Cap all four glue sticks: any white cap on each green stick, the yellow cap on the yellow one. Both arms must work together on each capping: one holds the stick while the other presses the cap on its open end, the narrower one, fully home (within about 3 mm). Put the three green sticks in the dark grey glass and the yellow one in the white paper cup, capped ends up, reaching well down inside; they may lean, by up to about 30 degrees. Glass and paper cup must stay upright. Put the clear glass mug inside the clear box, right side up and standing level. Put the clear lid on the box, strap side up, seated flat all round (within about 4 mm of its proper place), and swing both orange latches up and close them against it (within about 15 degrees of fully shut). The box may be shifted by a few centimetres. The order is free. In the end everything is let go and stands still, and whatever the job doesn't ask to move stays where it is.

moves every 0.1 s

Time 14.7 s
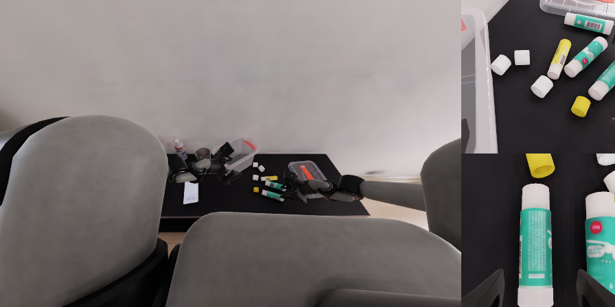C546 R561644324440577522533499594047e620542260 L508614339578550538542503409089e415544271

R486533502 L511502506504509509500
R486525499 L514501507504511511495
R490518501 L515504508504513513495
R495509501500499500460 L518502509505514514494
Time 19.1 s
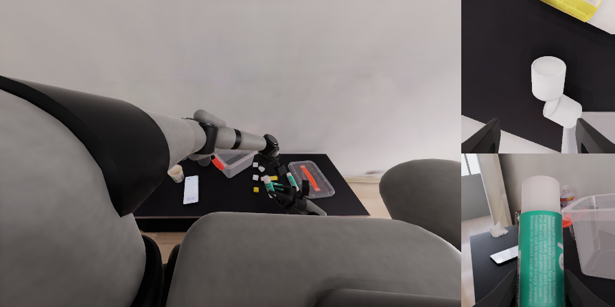C546 R542623318410481540537518591029e615570254 L548640366499596529413513453049e483548309

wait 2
L499515500
L498530501
L497531498
L500523498
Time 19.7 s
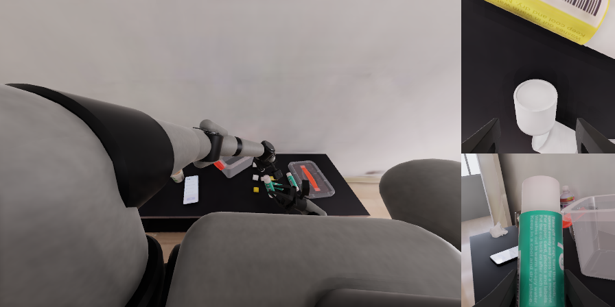C546 R542623318410481540537517591029e615570254 L547650366498596529413512453049e485553308

L503518501
L502513502
L502509499
L502502501500500500460
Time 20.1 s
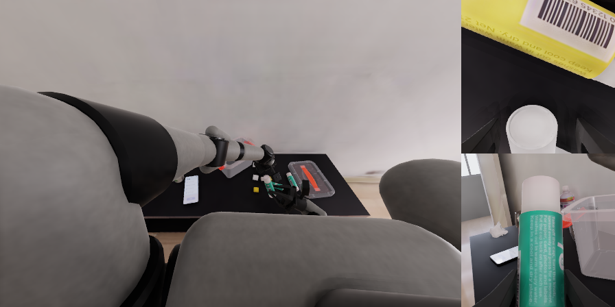C546 R542623318410481540537517591029e615570254 L547655366498596529412512454041e488556307

L502499501500500500460
L502499501500500499467
L501499501500499499474
L500499501500499500474
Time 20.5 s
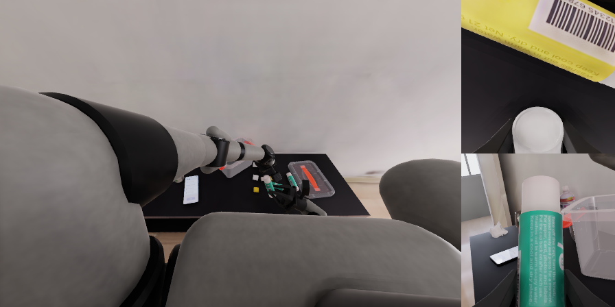C546 R542623318410481540537517591029e615570254 L548655366499596529412513454028e488556307

L499499501500499500474
L499484498
L499470495
L496461497
L492475501
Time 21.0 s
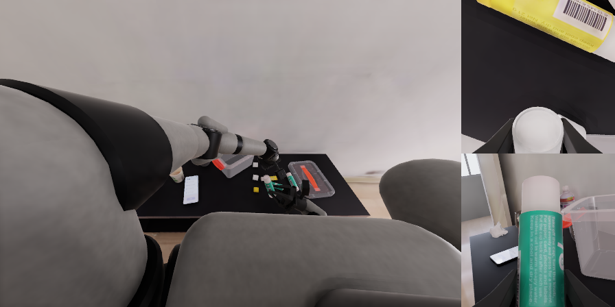C546 R542623318410481540537517591029e615570254 L550644364501596529412515455028e483550308

L485478498496496497490
L482474492492494492490
L480474497494494494490
L479478499493494493490
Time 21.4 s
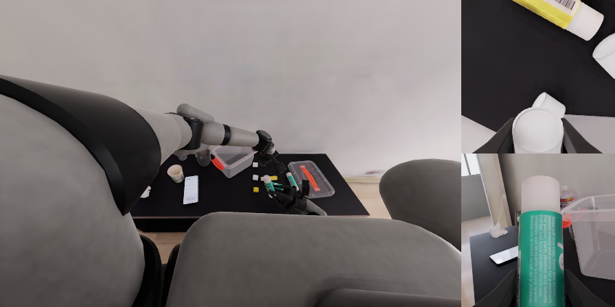C546 R542623318410481540537517591029e615570254 L545635362508598520417518448028e473544309

L480481492489493489490
L477483492489492487490
L475483496490491487490
L478484493489492487490
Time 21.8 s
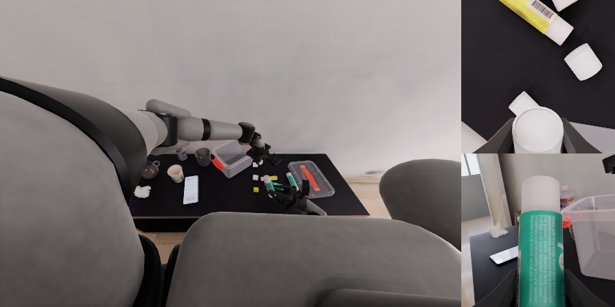C546 R542623318410481540537517591029e615570254 L538628358524597506426522436028e459541307

L480484492489493486490
L480485491489492486490
L478487490488492487490
L479487491488492486490
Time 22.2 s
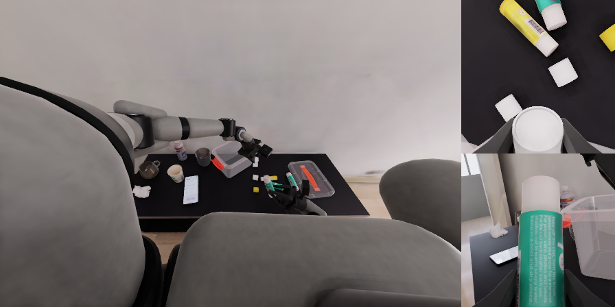C546 R542623318410481540537517591029e615570254 L531621355543590493438524425028e448541303

L480487491488492486490e472506485
L480489490488492487490
L479490487487493487490
L479491487487493487490
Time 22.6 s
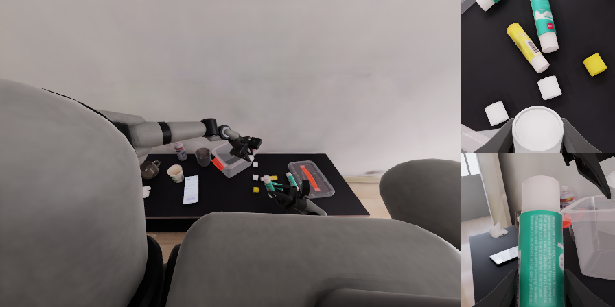C546 R542623318410481540537517591029e615570254 L525615352561578485452522415028e438543298

L479490489488493487490
L480491488488493487490
L480491488487493487490
L480492488487493487490
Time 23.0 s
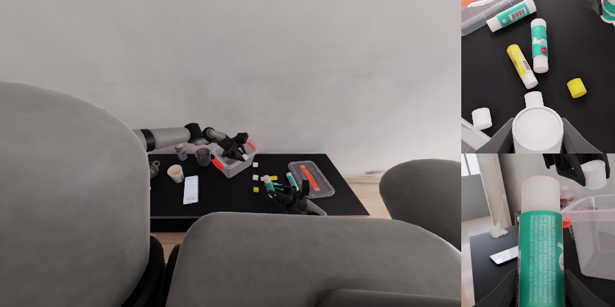C546 R542623318410481540537517591029e615570254 L518611349577561481465515408028e431544292

L480492488488493487490
L481492488488494487490
L481492489488494486490
L481493489488493486490
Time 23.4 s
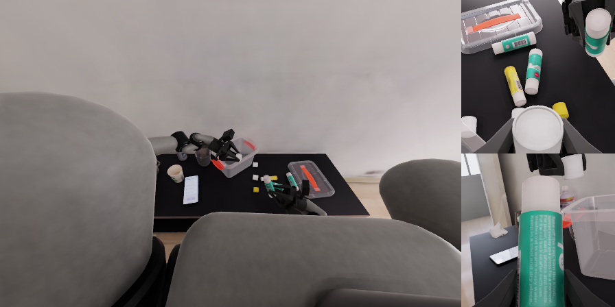C546 R542623318410481540537517591029e614571254 L511607345589541481476505403028e425546286

L480496488487493487490
R485501503 L482496489489495488490
R470503505 L485495491491495489490
R463504505 L488496492492496491490
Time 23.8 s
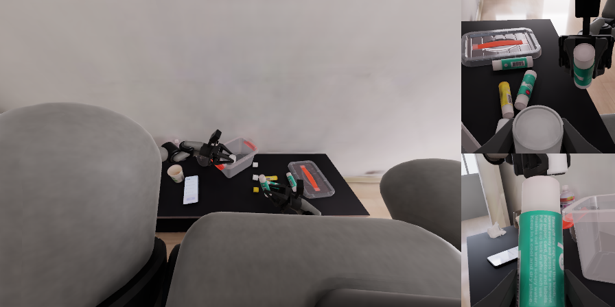C546 R536624319410481540537517591029e613573255 L505605342596524484485494401028e422548282

R463503506 L487496491492496491490
R462504505 L487495492492496490490
R462504504 L487496492492496491490
R462504503 L487496492492496491490
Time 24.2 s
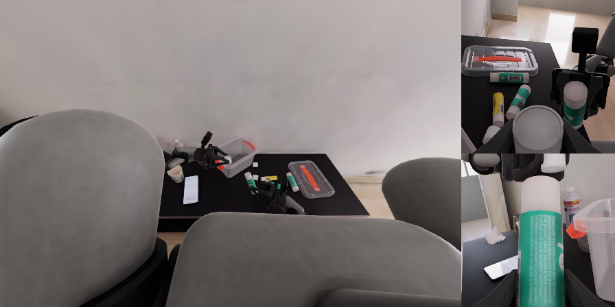C546 R522624323411480540537517591029e608580257 L500603340599510489491484402028e420549278

R461505504 L487494492492496490490
R463505504 L488496492492496491490
R464505503 L489497491493496491490
R468505503 L490497491494497492490
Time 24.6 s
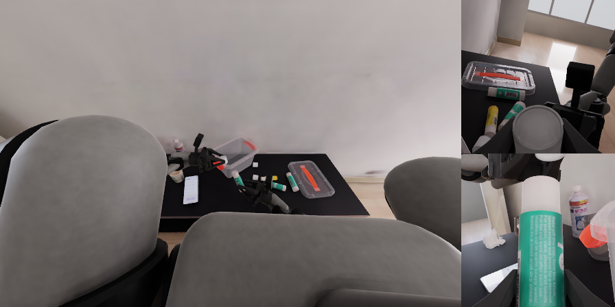C546 R509625325410480540537517591029e601586260 L495602338600497496495475403028e418550275

R472504502 L491498492494498493490
R477503502 L493498494495498494490
R483504501 L496498495497499496490
R491503499 L499503494498500497490
